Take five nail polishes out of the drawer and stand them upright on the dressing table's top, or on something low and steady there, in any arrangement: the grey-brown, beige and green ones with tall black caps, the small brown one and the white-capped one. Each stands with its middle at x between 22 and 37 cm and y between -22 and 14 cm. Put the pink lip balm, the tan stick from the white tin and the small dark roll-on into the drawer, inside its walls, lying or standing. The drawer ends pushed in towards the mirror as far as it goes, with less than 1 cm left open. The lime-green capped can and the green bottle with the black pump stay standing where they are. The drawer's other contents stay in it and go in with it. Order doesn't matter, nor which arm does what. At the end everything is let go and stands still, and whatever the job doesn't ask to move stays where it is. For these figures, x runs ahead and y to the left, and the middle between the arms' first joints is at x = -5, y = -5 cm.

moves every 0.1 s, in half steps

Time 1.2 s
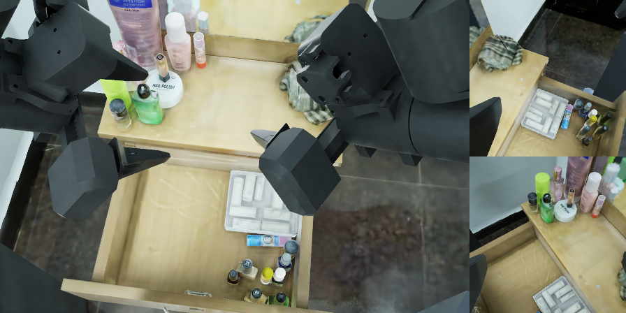C565 R511599312440565547562501579085 L482601308575563522529498404087

L499504502494490508460
L495508505489482513460
L495506505489480513463
L495506505489480513484
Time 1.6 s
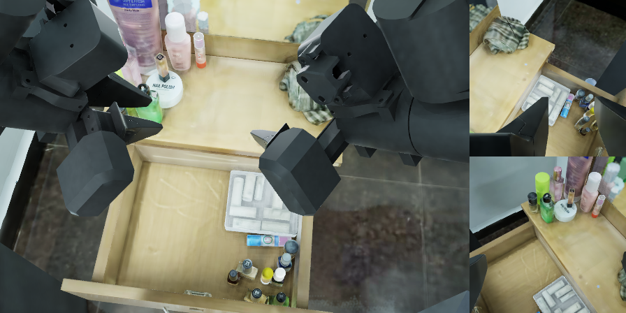C565 R511599312440565547562501579085 L481602309567570525540495408031

L497506505487480515505
L497506505489482513500
L497506503489480515500
L495506503487478515500
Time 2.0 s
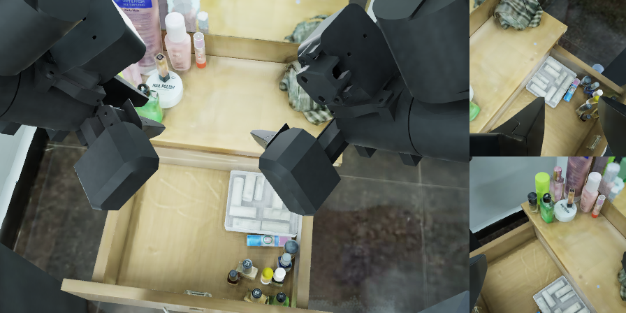C565 R511599312440565547562501579085 L481603309556578528552493415033

L495504503487480513500
L497502503493490506500
hold
hold
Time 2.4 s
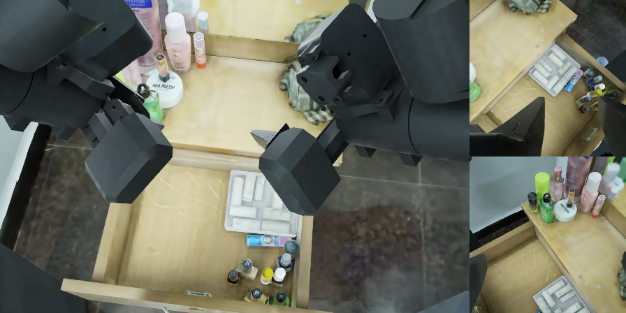C565 R511599312440565547562501579085 L480604310550582528559491419033

hold
hold
L499514513499498504500
L494548543496488511500
L483590582491476521500
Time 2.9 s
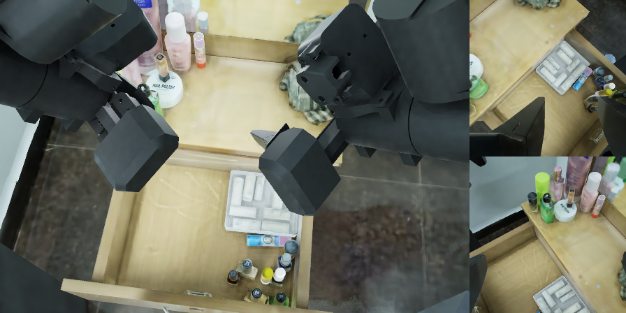C565 R511599312440565547562501579085 L479610316544585529564493423033

L462626608484466528500
L436644618478460530500
L417646608476460528500
L410634589475462524500
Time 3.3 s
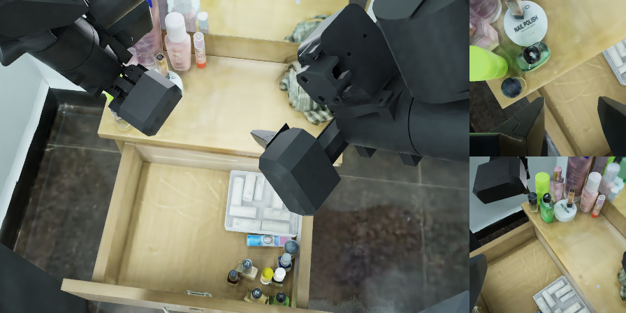C565 R511599312440565547562501579085 L465637337519595524583498444033

L418606561478470518500
L444566534486480510500
L478526511495492503500
L497504503
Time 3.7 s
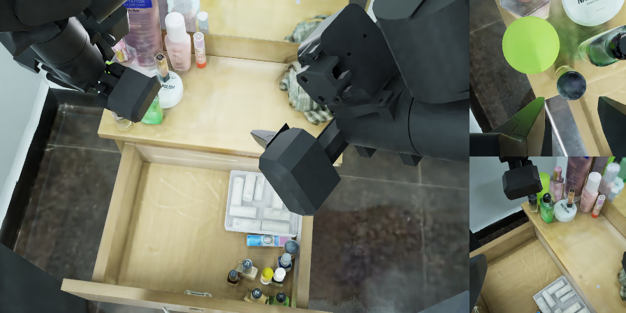C565 R511599312440565547562501579085 L455649343510598518589499454033

hold
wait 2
L505522503
L510560508
L510572506
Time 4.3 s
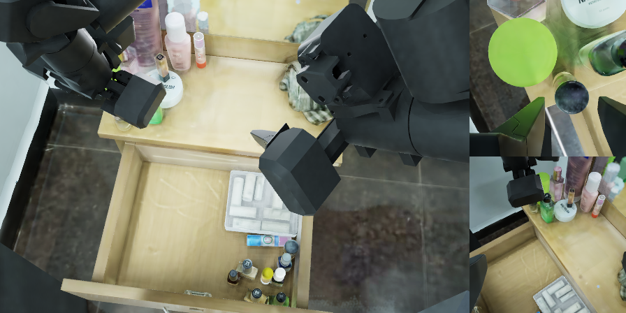C565 R511599312440565547562501579085 L456656344510598518589499454033

L505542503
L502508501
hold
hold
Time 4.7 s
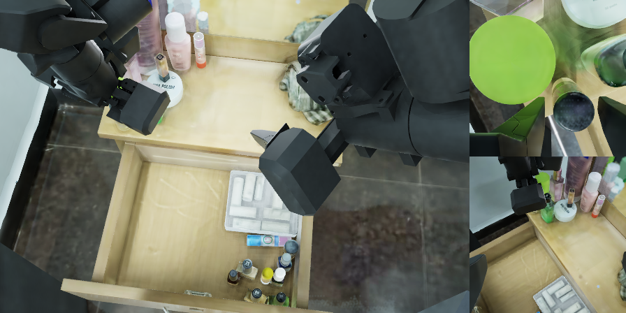C565 R511599312440565547562501579085 L457659344510598518589499454033

hold
L500500500500500500482
L500500500500500500482
L500500500500500500492
L500500500500500500494
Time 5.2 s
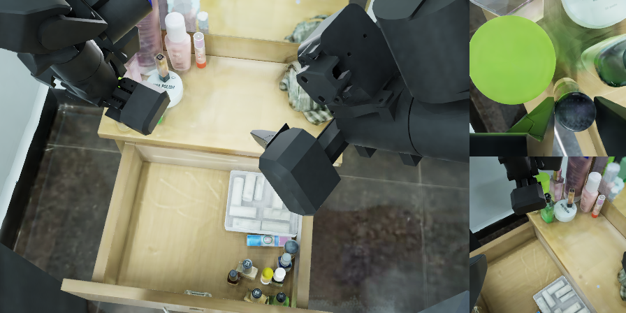C565 R511599312440565547562501579085 L457659344510598518589499454022

L500500500500500500494
L500500500500500500494
L505482485500498500504
L511464471
L522450445502486500500
L528446428504476499500
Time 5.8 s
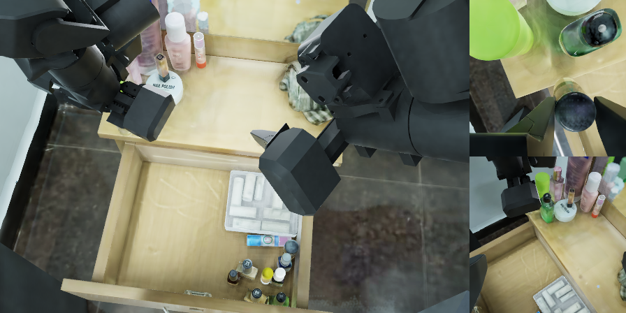C565 R511599312440565547562501579085 L460651336509598520591500459022

L529444417505472497500
L528446419505472497500
L517468453504484499500
L505490486500494500500
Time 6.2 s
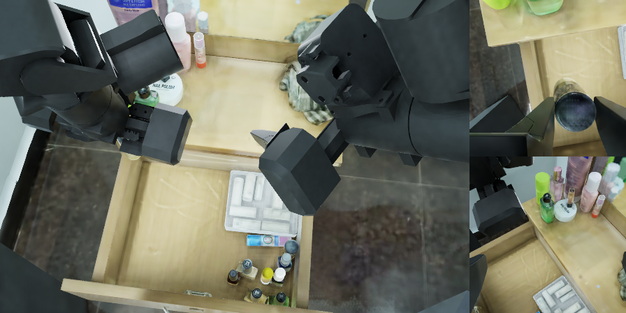C565 R511599312440565547562501579085 L464643324507597524596500473022

hold
hold
hold
hold
L502508501
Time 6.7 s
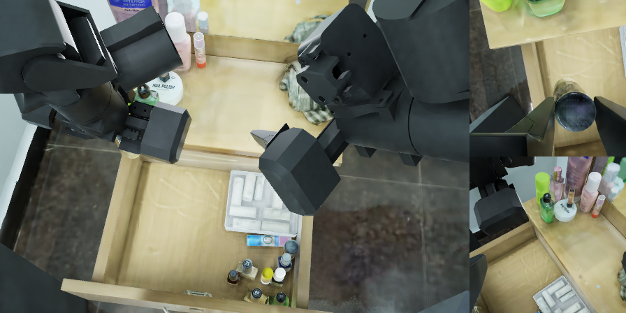C565 R511599312440565547562501579085 L464643324507597524596500473022

L509530502
L517560502500498502500
L521586501
L522604497502496500500
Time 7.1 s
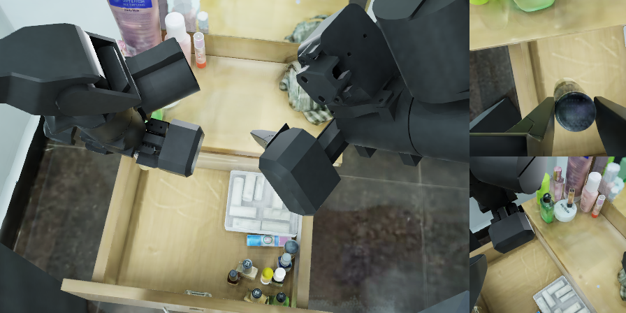C565 R511599312440565547562501579085 L468656324506597524596501474021

L515614494
L506618490500496500500
L497614488500496500500
L490604486500494500500
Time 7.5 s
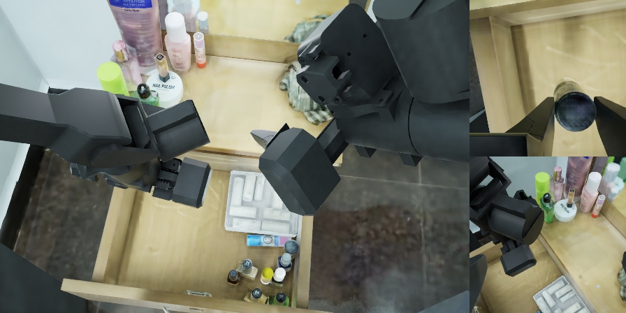C565 R511599312440565547562501579085 L468679322506597525597500476021

L486588483
L487564487
L488540493
L495516495
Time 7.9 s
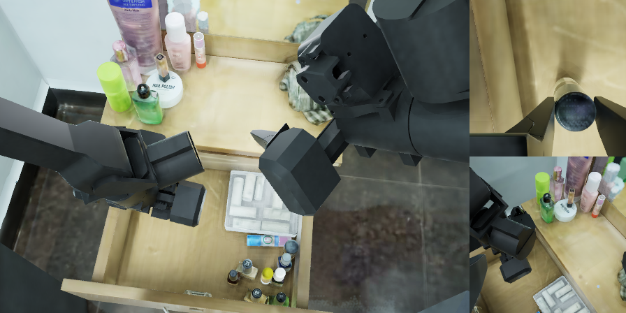C565 R511599312440565547562501579085 L466690320505597525597500478021

L498504499
hold
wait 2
L498500499500498500514
L498500499500498500513
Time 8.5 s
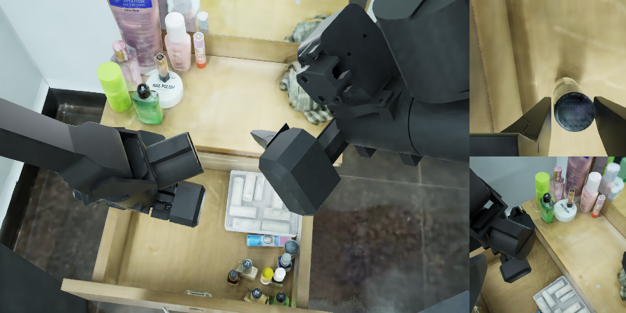C565 R511599312440565547562501579085 L466690320505597525598500478031

L497468497502500500508
L494438493
L480430468498498500500
L461438441494496501500
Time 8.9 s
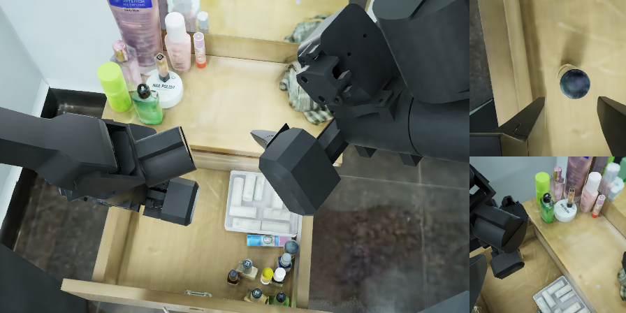C565 R511599312440565547562501579085 L463679316505597525598501478032

L454444427494494501500
L452446427494494499500
L452446427494494499500
L452446429494494501500
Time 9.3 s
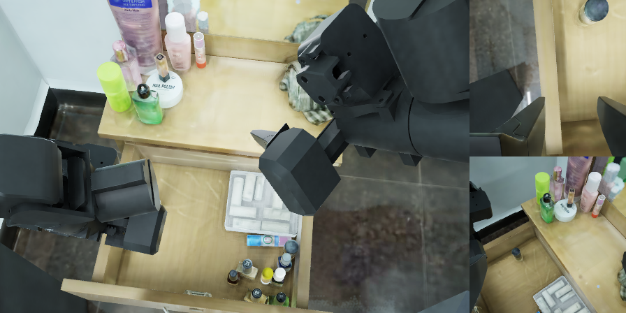C565 R511599312440565547562501579085 L454668301503598521598500482032

L454444427494494501500
L452444427494492499500
L452444427494492499500
L452444427494494499500
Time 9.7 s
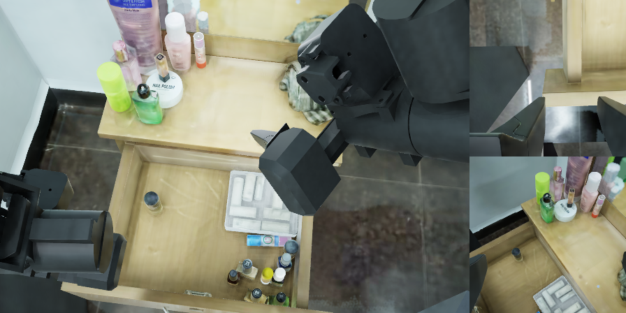C565 R511599312440565547562501579085 L444657286502598518599500487032

L457448432494496499500
L460452436494496501500
L477472464
L491490490
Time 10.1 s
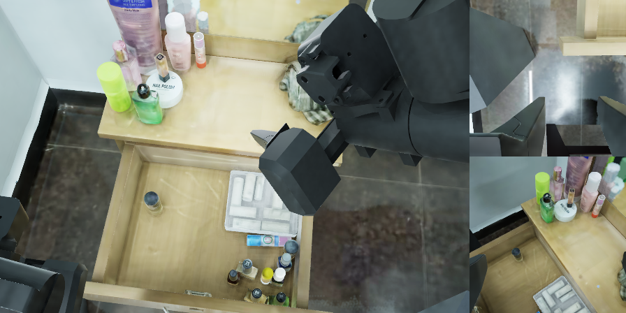C565 R511599312440565547562501579085 L438649277501599515599501489032

L500498502
hold
hold
hold
hold
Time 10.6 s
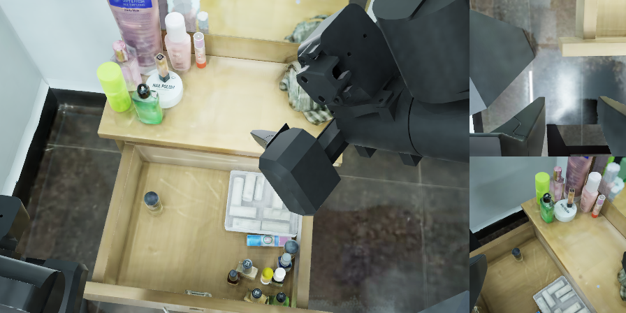C565 R511599312440565547562501579085 L438649277501599515599501489032

R499502502500500500460
R497504505500500502460
R495506505500500502460
R495506505502502500472
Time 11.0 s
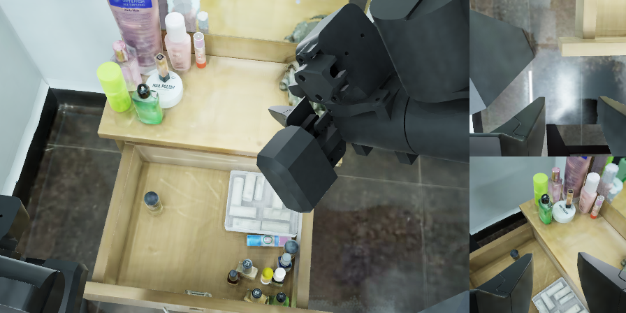C565 R511600313440564547562500578025 L438649277501599515599501489032

R495502505502502501494
R497504505
R497504505
R495504505
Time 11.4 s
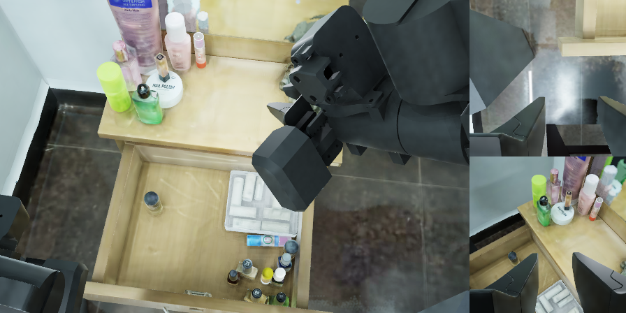C565 R510601314440564548563500578021 L438649277501599515599501489032

R495504505
hold
hold
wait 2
R495500503
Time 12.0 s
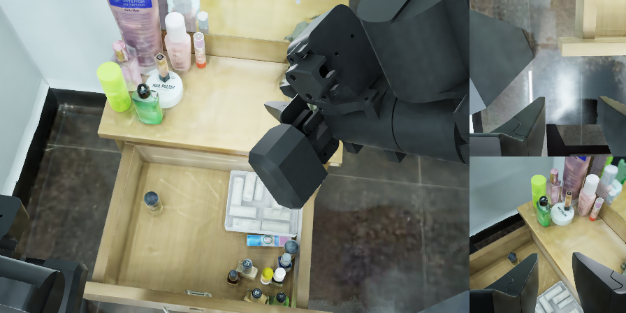C565 R509602315440564548563500578021 L438649277501599515599501489032

R481506517
R461512536
R446522556
R433534572
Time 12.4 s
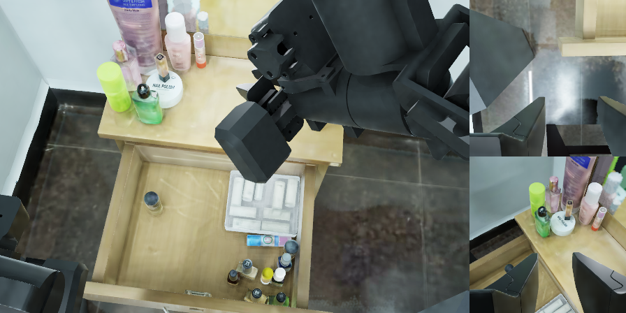C565 R501605323440564548563500578021 L438649277501599515599501489032

R425546582
R421558589
R422572595502500501500
R426584596
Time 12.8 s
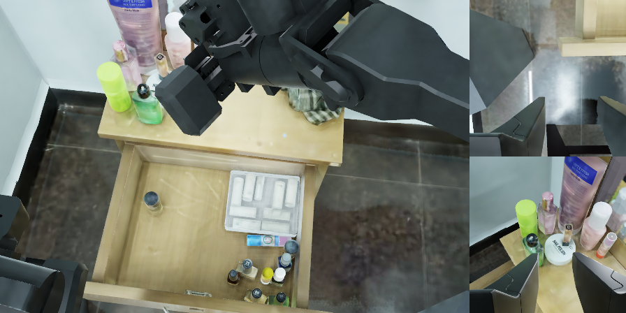C565 R486619341440564549563500578021 L438649277501599515599501489032

R436590592
R444594583
R458590572
R469580559
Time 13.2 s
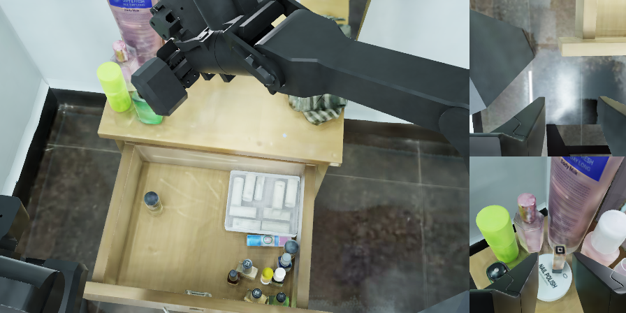C565 R476638357440564549563500578021 L438649277501599515599501489032

R479560542
R488536526
R494512510
hold
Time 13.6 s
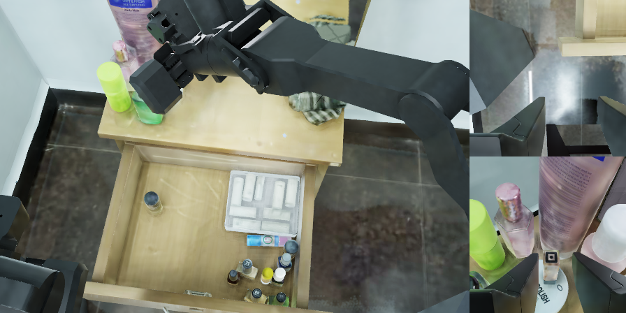C565 R474645362440564548563500578021 L438649277501599515599501489032

hold
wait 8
R491518506
R477548514
R476556518
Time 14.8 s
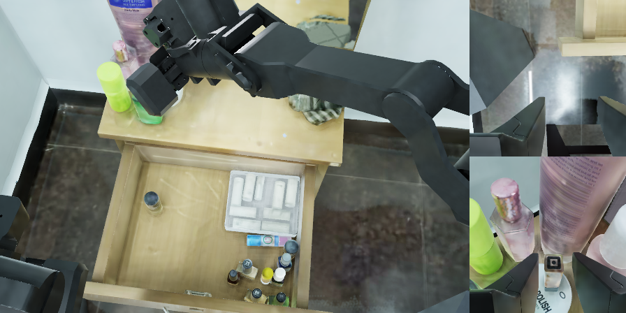C565 R471650363440564548563500578021 L438649277501599515599501489032

R488536509
R496508501
hold
hold
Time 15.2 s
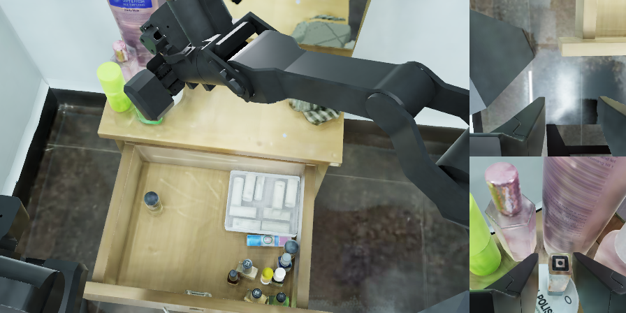C565 R470653364440564548562500578021 L438649277501599515599501489032

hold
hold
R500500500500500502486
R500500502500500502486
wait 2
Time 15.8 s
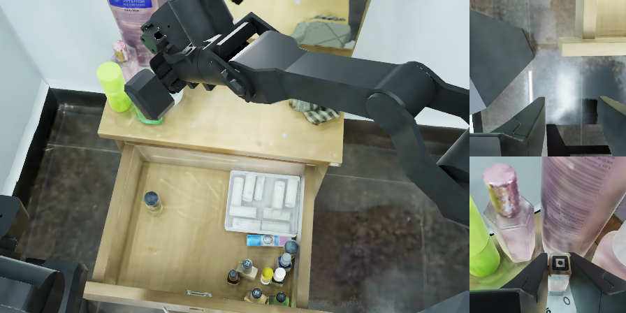C565 R470653364439563548563500578010 L438649277501599515599501489032

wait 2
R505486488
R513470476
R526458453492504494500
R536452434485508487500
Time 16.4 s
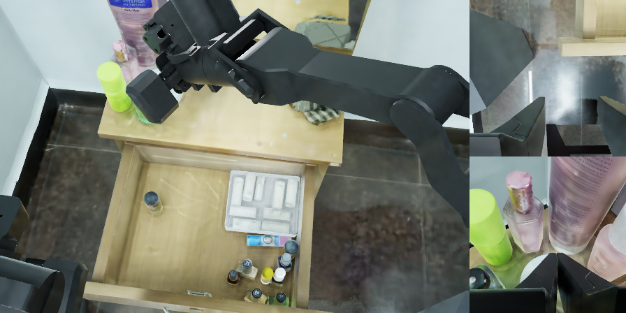C565 R474646357442566547564501577001 L438649277501599515599501489032

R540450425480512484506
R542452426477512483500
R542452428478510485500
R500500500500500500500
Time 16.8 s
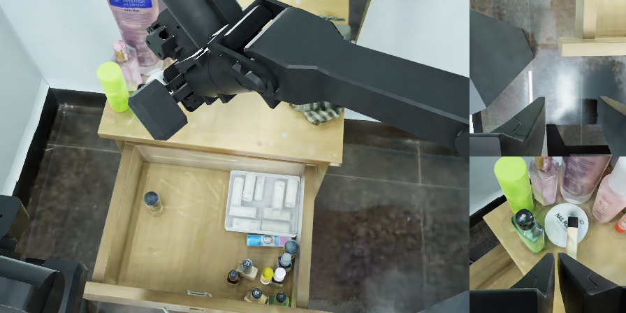C565 R481637345452577542569504572002 L438649277501599515599501489032

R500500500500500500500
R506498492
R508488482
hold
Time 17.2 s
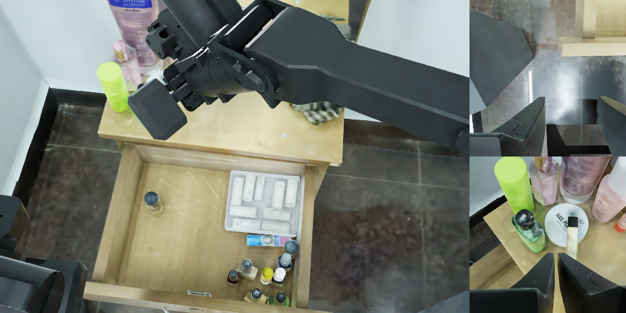C565 R481637344452578541569504572002 L438649277501599515599501489032

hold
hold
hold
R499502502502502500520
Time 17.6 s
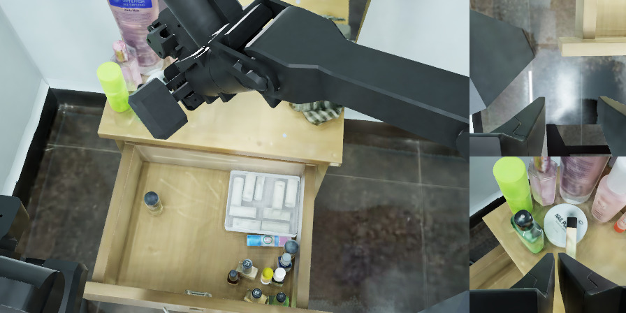C565 R481637345452578542569504572007 L438649277501599515599501489032

R499506504504506501520
R501508504504508501510
R501508504502508501500
R499506504502506501500
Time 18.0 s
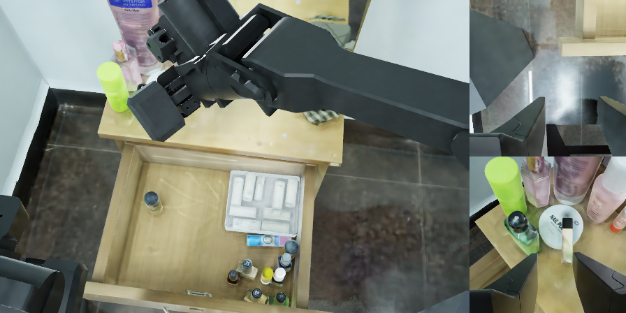C565 R481639345454576546572502569021 L438649277501599515599501489032

R499506502504506501500
R501508504504506499500
R501510504504508499500
R499506502502508501500
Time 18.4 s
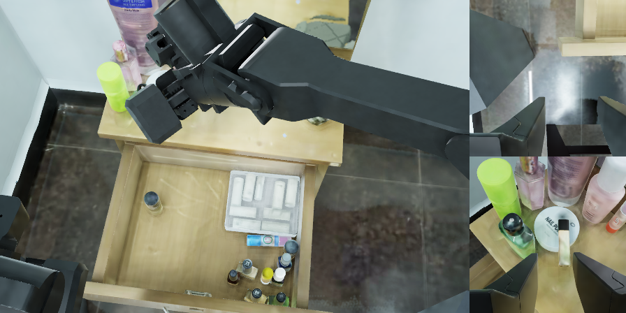C565 R481640346456575550575500566021 L438649277501599515599501489032

R500504502
hold
hold
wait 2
R495530514
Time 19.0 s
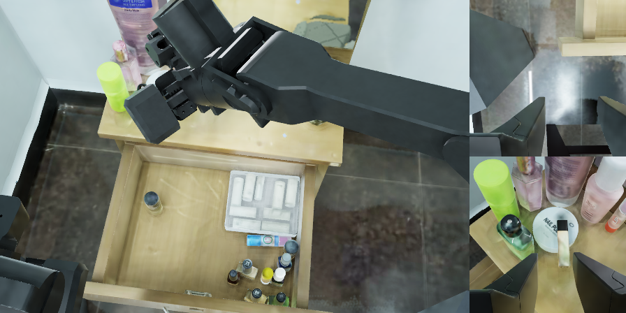C565 R481641347456574551576501565021 L438649277501599515599501489032

R491584541500498498500
R493602547
R498560525
R499514504
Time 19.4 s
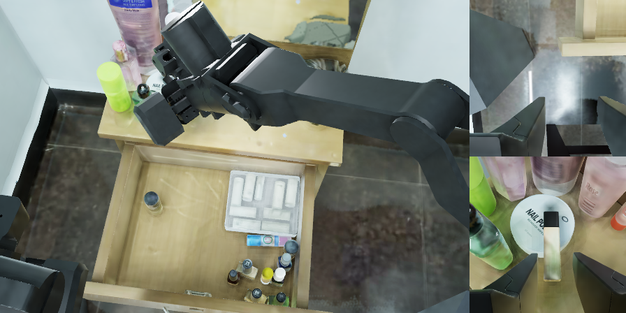C565 R480655353457575550576500565021 L438649277501599515599501489032

hold
hold
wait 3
R499506502
R495510503
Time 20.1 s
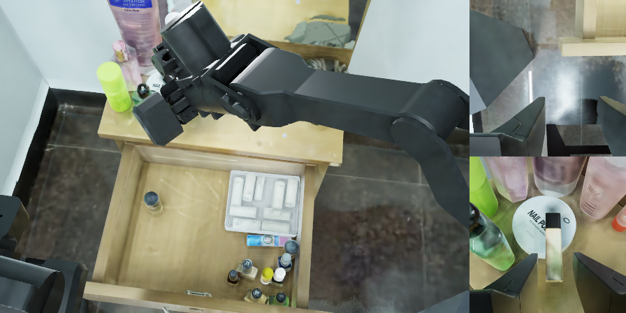C565 R480656353457575550576500565021 L438649277501599515599501489032

R497512505
R497512503
R497512503
R499508502
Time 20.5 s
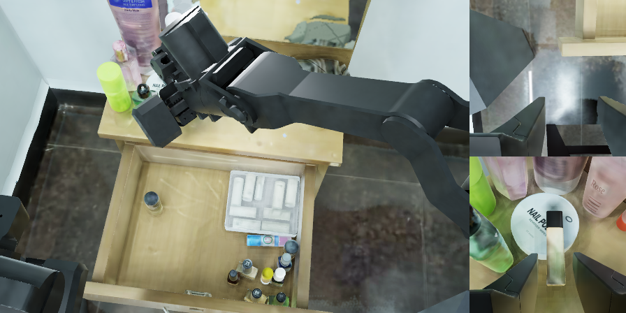C565 R479658354457575550576500565021 L438649277501599515599501489032

R499508502
R499508502
R499510502
R499510502
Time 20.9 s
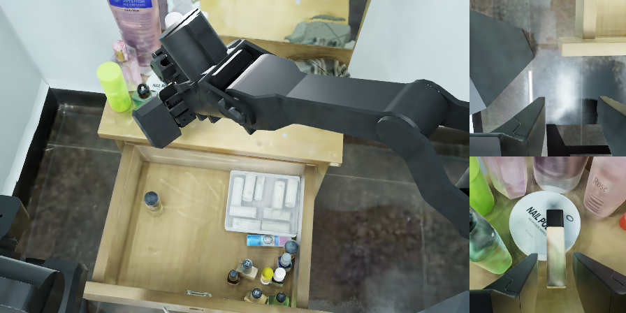C565 R479659354457575550576500565021 L438649277501599515599501489032

R497510503
R497508505
R499504502
R499504502
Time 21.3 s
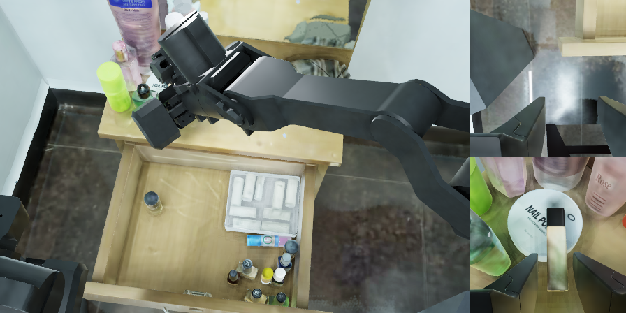C565 R478661354457575550576500565021 L438649277501599515599501489032

R499506502
R499508502
R499510502
R500506502
